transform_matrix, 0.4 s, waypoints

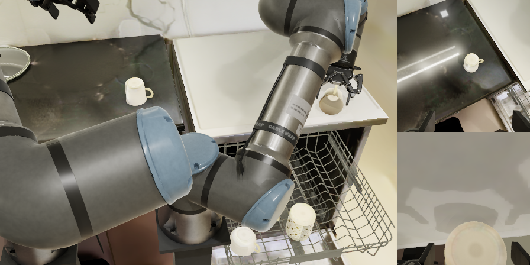R 359 -665 10, -68 40 -61, -49 -87 -2, 88. L 304 42 374, 43 -21 -88, -42 -91 1, 88. Camera -593 -97 805, 74 -11 -67, -15 -99 0
right matrix: 0.538 -0.493 -0.683 0.359 -0.289 -0.870 0.400 -0.665 -0.792 -0.018 -0.611 0.010; gripper: 0.088
left matrix: 0.797 -0.421 0.433 0.304 -0.367 -0.907 -0.208 0.042 0.480 0.007 -0.877 0.374; gripper: 0.088

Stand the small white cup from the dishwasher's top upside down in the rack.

right matrix: 0.538 -0.495 -0.682 0.357 -0.299 -0.869 0.395 -0.664 -0.788 -0.008 -0.615 0.010
left matrix: 0.797 -0.421 0.432 0.305 -0.366 -0.907 -0.208 0.043 0.480 0.007 -0.877 0.373
